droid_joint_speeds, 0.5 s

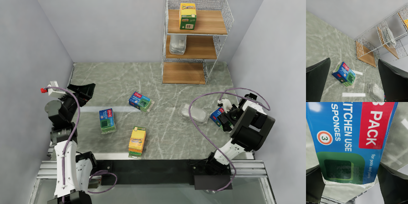R joints -34 96 55 -45 -14 -72, 237 -452 33, 19 16 -97, 62 -78 -1, 84. L joints 17 39 35 2 26 -47, 295 295 312, 99 -15 -2, -8 -67 73, 85. Camera -170 0 974, 51 -1 -86, 0 -100 1

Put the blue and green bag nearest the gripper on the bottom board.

[0.00, -0.01, 0.01, -0.02, 0.00, 0.00, 0.42, 0.00, 0.00, 0.00, 0.00, 0.00, 0.00, 0.00]
